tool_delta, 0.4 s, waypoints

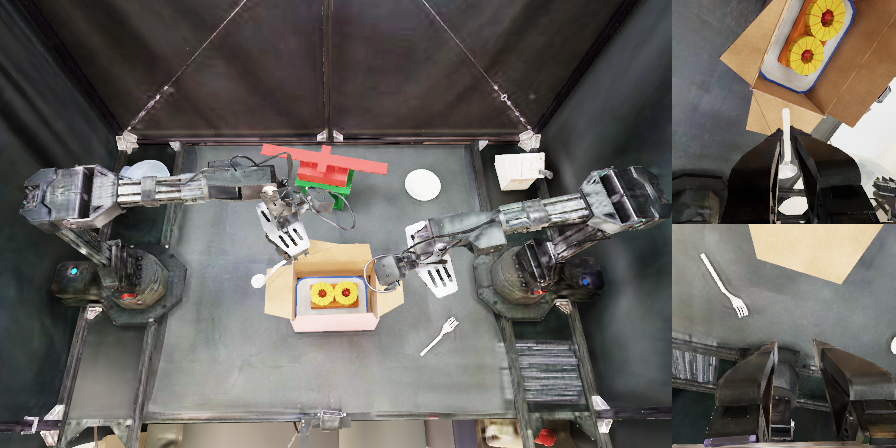R 205 848 279, 12 99 2, -33 2 94, 30. L -91 826 303, 9 96 -26, 54 -27 -80, 5. Camera 1033, 1 91 42, 100 -1 0

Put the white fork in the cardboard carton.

R552365606490484456499 L560619476491514559495
